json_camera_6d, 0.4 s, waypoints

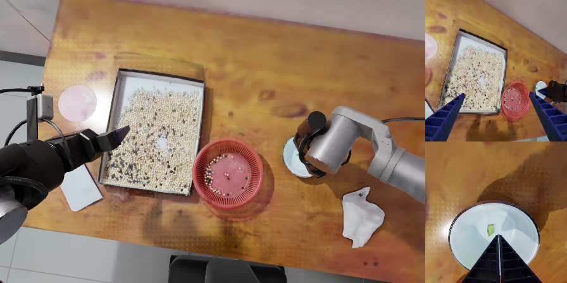R 241 45 981, 7 14 99, 41 90 -16, 4. L -212 -18 733, 38 -40 83, 87 -15 -47, 103. Camera 1002, 0 -17 -98
{"right": {"position": [0.241, 0.045, 0.981], "rotation": [0.908, -0.420, -0.008, 0.413, 0.897, -0.158], "gripper": 0.004}, "left": {"position": [-0.212, -0.018, 0.733], "rotation": [-0.309, -0.906, -0.289, 0.871, -0.147, -0.469], "gripper": 0.103}}

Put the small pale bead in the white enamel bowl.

{"right": {"position": [0.243, 0.044, 0.984], "rotation": [0.905, -0.425, -0.014, 0.418, 0.896, -0.151], "gripper": 0.000}, "left": {"position": [-0.213, -0.019, 0.733], "rotation": [-0.309, -0.906, -0.289, 0.871, -0.147, -0.469], "gripper": 0.103}}
